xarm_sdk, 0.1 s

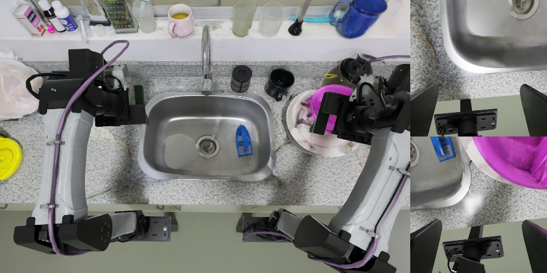R 244 -331 456, 49 -2 -87, -19 -98 -9, 87. L 292 221 423, 42 -13 -90, -1 -99 14, 87. Camera 3 -2 978, 40 1 -92, 1 -100 -1
right.set_servo_cartesian([243.6, -330.5, 455.6, -174.2, -28.7, -14.1])
right.set_gripper_position(850)
left.set_servo_cartesian([292.2, 221.4, 422.5, 170.9, -24.8, 3.4])
left.set_gripper_position(850)

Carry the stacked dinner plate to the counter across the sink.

right.set_servo_cartesian([236.5, -346.3, 454.8, -167.9, -33.7, -17.7])
left.set_servo_cartesian([306.6, 181.5, 406.0, 162.5, -26.4, 7.5])
